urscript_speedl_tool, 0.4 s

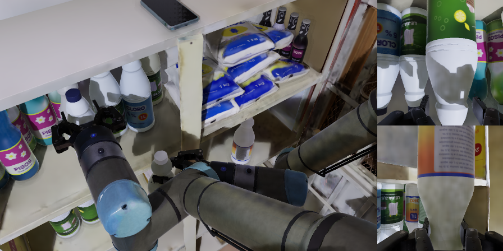R -67 641 439, -98 7 20, -20 0 -98, 43. L -233 506 499, -47 18 87, -88 0 -47, 65. Camera 712, 0 74 67, 100 0 0

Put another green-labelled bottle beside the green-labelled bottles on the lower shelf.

speedl(in_tool([0.000, 0.000, 0.000, 0.00, 0.00, 0.00]), a=5) # right
rq_move(243) # right
speedl(in_tool([-0.003, 0.000, 0.026, 0.00, 0.00, 0.00]), a=5) # left
rq_move(64) # left
